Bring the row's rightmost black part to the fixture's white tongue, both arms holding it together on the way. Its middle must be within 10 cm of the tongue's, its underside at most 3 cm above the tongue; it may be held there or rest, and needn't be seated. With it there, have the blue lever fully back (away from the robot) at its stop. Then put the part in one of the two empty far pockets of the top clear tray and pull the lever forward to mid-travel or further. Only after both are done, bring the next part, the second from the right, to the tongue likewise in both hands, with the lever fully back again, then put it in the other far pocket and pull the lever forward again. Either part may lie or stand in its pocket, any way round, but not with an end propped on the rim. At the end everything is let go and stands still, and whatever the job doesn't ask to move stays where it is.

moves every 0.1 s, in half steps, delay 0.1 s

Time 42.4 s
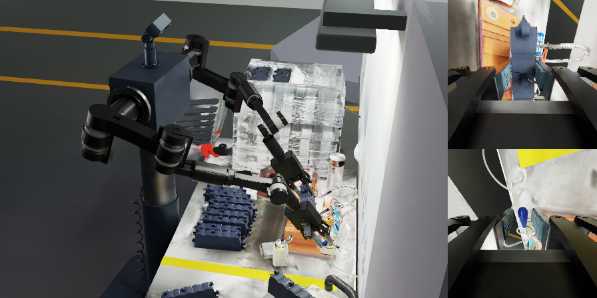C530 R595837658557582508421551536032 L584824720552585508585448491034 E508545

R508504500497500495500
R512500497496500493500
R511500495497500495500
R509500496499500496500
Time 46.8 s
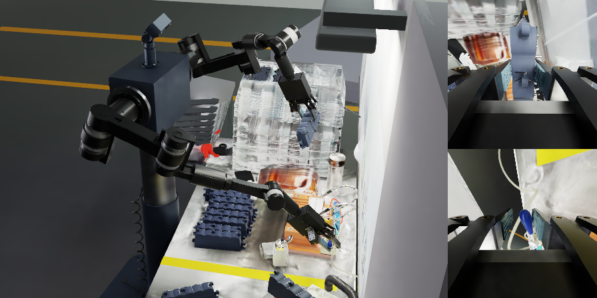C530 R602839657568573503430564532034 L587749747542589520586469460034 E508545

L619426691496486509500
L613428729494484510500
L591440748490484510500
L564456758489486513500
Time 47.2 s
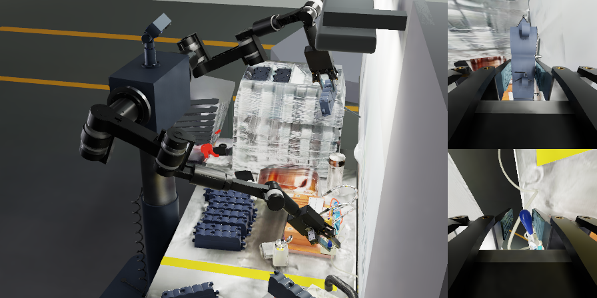C530 R602839657568573503430564532034 L611735788534592520591474468034 E508545

L538472750487488513500
L513488733484488512500
L496500694486490509500
L488506646487492507500
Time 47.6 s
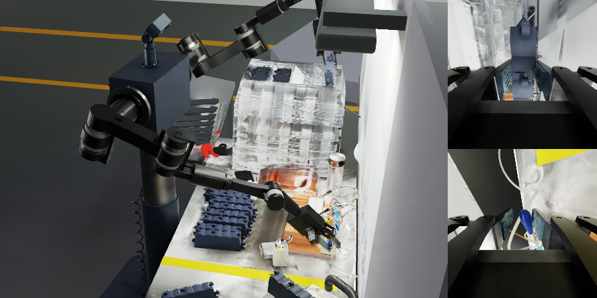C530 R602839657568573503430564532034 L618730839524596514595480477034 E508545

L488506585493496504500
L495502532
L499500504
hold
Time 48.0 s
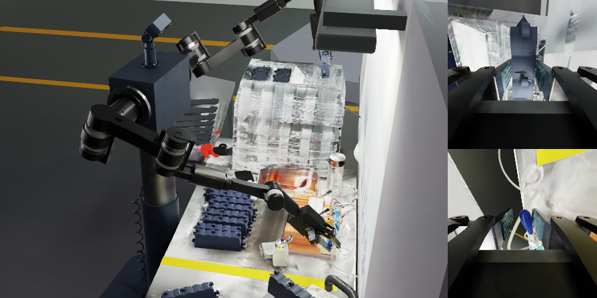C530 R602839657568573503430564532034 L617731855521597510596481480034 E508545

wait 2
L502512500
L502524500501500504500
L502528500
L502526500501498504500
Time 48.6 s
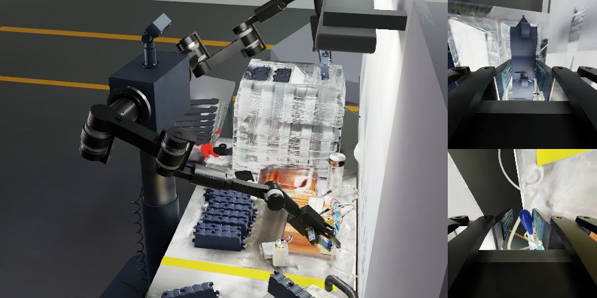C530 R602839657568573503430564532034 L617734854519598510596483480034 E508545

L502526500501500506500
L502528502
L502528498501500504500
L500528500
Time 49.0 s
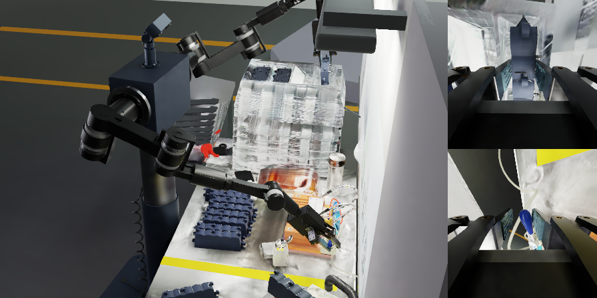C530 R602839657568573503430564532034 L617739854516598511597486480034 E508545

L500528502499498504500
L500528500501500506500
L500528500
L502528500501500504500
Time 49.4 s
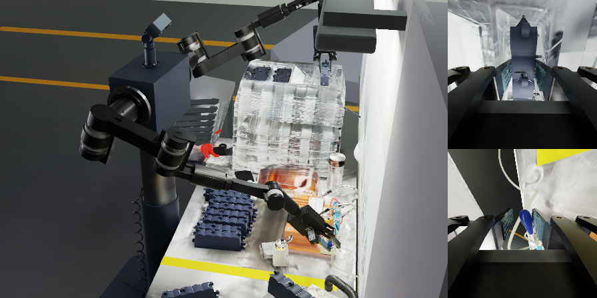C530 R602839657568573503430564532034 L617745854513598512597489480034 E508545

L502514500498500502517
L500502500500500500517
L500500500500500500514
hold
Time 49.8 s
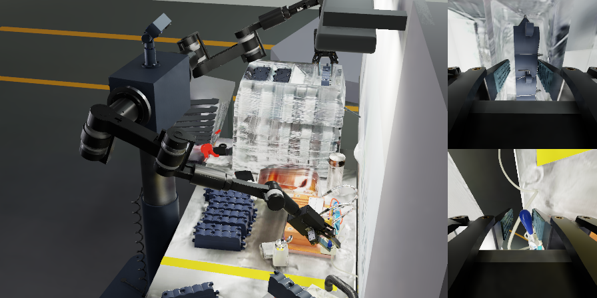C530 R602839657568573503430564532034 L617748854512599512598491480047 E508545

hold
hold
hold
R489504505503500505500 L499492494
R477508509505498511500 L497486488
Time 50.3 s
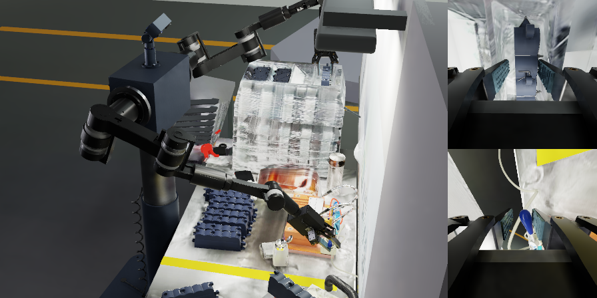C530 R602838657568574503429563532034 L617748854512599512598491480049 E508545

R474512510505498513500 L497484486499500496500
R476512510505500511500 L497484486
R476508510505500511500 L496484491
R474504510505498513500 L497484486500500498500
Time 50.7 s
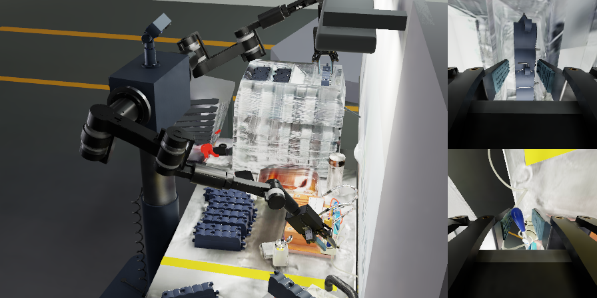C530 R597840659562579507425556534034 L617745851513598511597489480049 E508545

R474502512505498513500 L497484486
R474502514505500511500 L497484486499500496500
R475502516505500511500 L497482486
R477500515505500511500 L497484488499500496500
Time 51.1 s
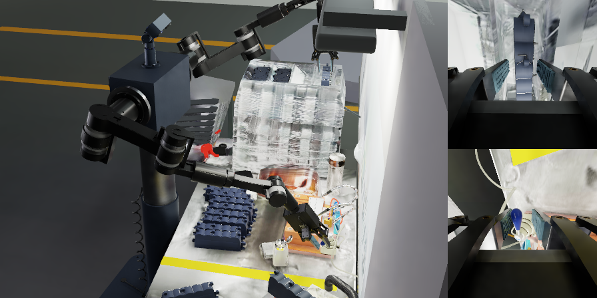C530 R592840661554583510420548535034 L616742848516598511597487480049 E508545

R483488506504500507523 L497484488
R487478499500500502523 L496484484
R488476494500500500517 L497484488500500498500
R490478492 L497484486
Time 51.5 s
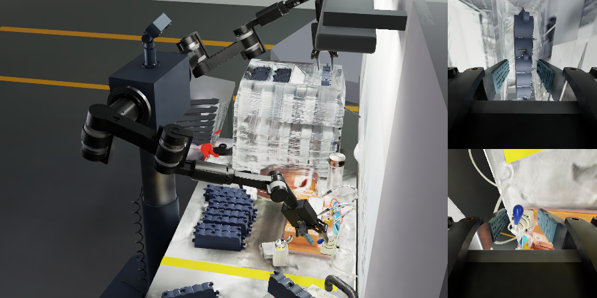C530 R589837663551585512418544537054 L615738846517598510597485480049 E508545

R490478490 L497486488499500496507
R490476490 L497484488499500496507
R492476490 L497484486500500498506
R492476490 L497484488
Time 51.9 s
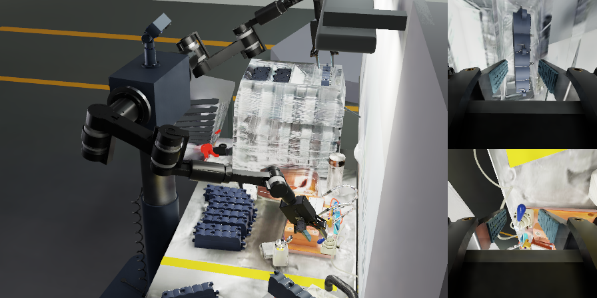C530 R587832662551585512418544537055 L615735843519598510597483480054 E508545

R493478489 L497484488500500498500
R493476487 L497484486499500496500
R493478487 L497486488
R494488493 L499492494
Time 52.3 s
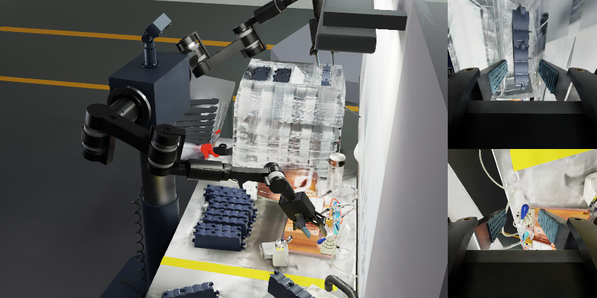C530 R586827659551585512418544536055 L614732841521597510596481481054 E508545

hold
hold
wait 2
R498502498498496500500
R492502500492488502500
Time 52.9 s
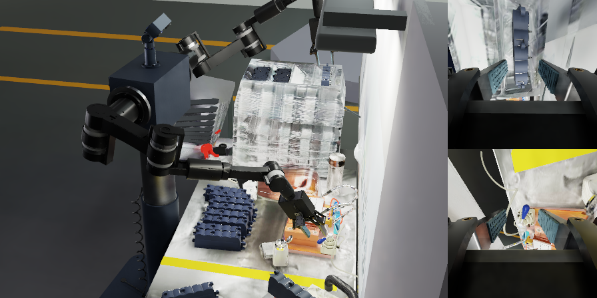C530 R586826659551585512418544536055 L614731840521597510596481481054 E508545

R482504502487478505500
R474506502481468506500
R468506503477460507500
R464506502477454507500
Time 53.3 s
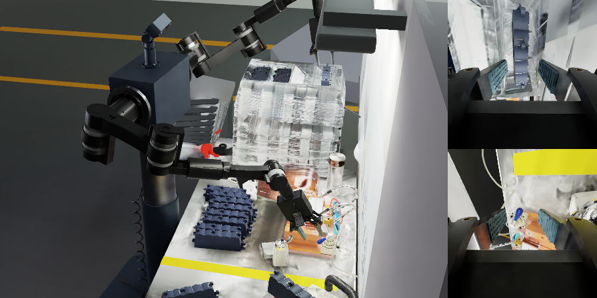C530 R581827658546588511411544514055 L614731840521597510596481481054 E508545

R462506502477452507500
R462506502477452507500
R463504500477452507500
R465504500481456508500
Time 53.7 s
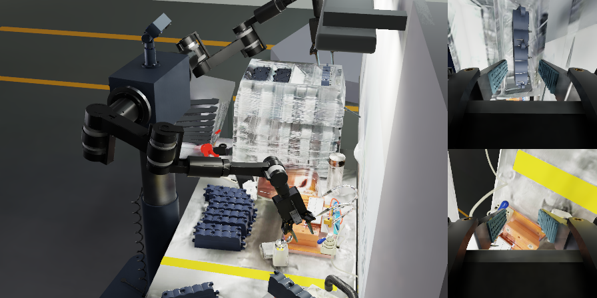C530 R573829659537592510412538473055 L614731840521597510596481481054 E508545

R469502499485464507500
R477500499489472505500
R488500501495482503500
R494500501498494500500
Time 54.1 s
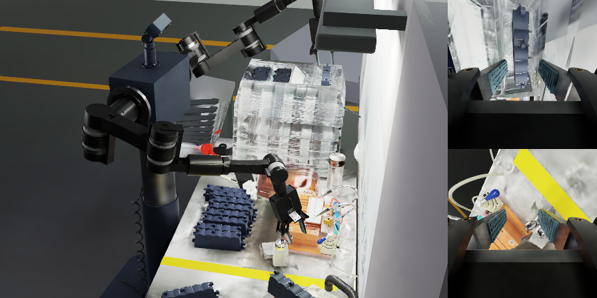C530 R567829659531595509420531449055 L614731840521597510596481481054 E508545

hold
hold
hold
hold
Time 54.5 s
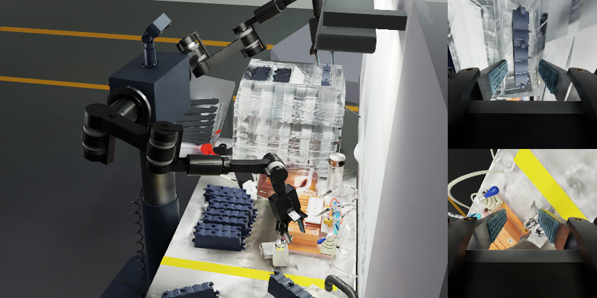C530 R567829660530595509421530447055 L614731840521597510596481481054 E508545

R482508512499494504500
R435526541495476515500
R379544574494454528500
R328550594494438538500
R300542594493428543500
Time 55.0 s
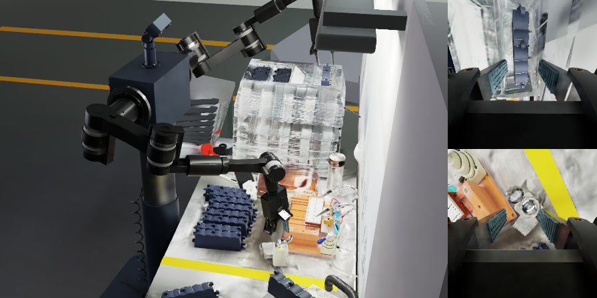C530 R549836669514599510432517428055 L614731840521597510596481481054 E508545

R295526581495426542500
R316510557500432537500
R352500535500446529500
R412496518500468516500
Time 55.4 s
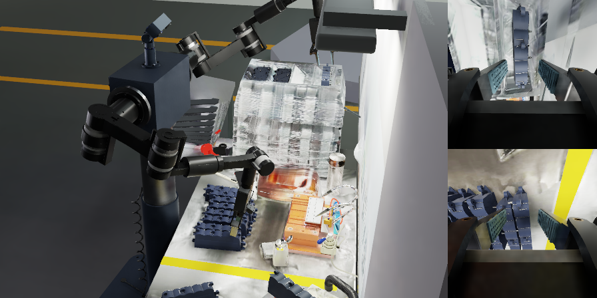C530 R508840685481598506476501403055 L614731840521597510596481481054 E508545

R465496508500488508500
R494500501
hold
hold
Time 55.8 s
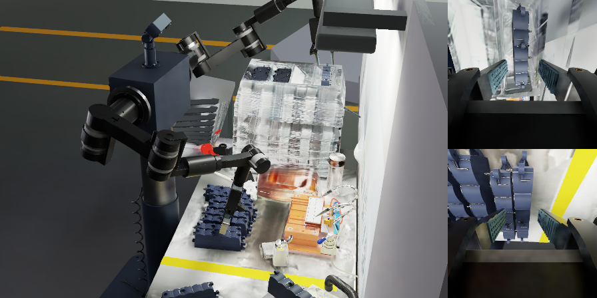C530 R500840686474597504485500401055 L614731840521597510596481481054 E508545

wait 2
R512500497500500500495
R524498497500500500495
R526498496500500500495
R526500496500500500494
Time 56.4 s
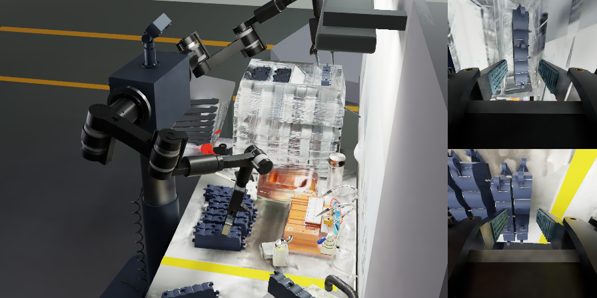C530 R503840686474597504485500401050 L614731840521597510596481481054 E508545

R526500496500500500495
R528500496
R528502496
R526502496
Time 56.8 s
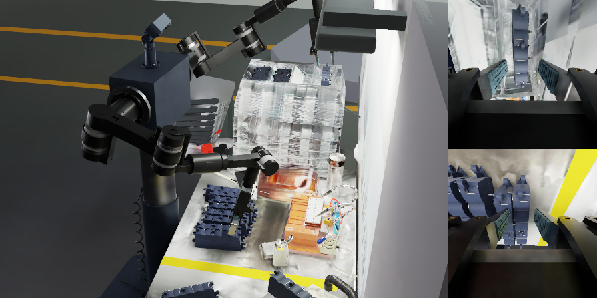C530 R509840684474597504486500401043 L614731840521597510596481481054 E508545

R524502497
R526504498
R526506496
R524506497
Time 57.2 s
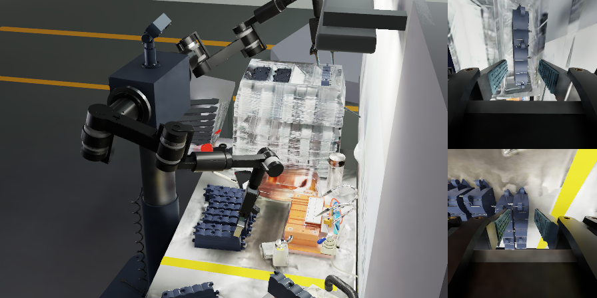C530 R514841683474596503486500401043 L614731840521597510596481481054 E508545

R514504499
R508508500
R510514498
R510516500
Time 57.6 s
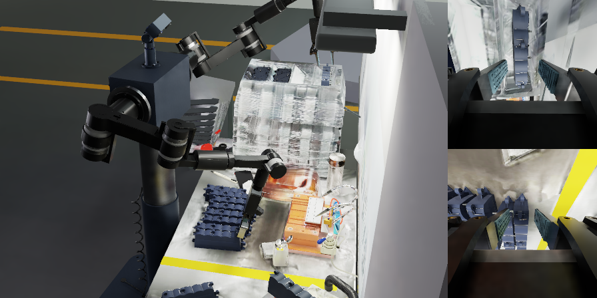C530 R518843683474597504486500401043 L614731840521597510596481481054 E508545

R508514500
R506512501
R506512499
R504508499
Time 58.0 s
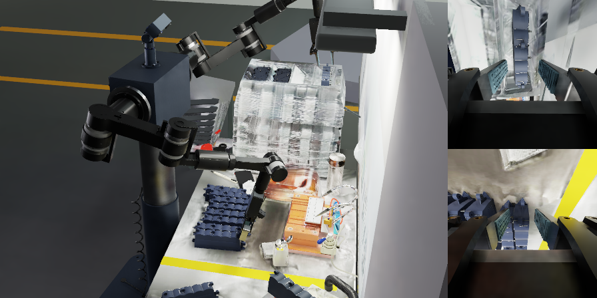C530 R519846683474596504485500401043 L614731840521597510596481481054 E508545

R500508500
R500510500
R500510500
R498508500
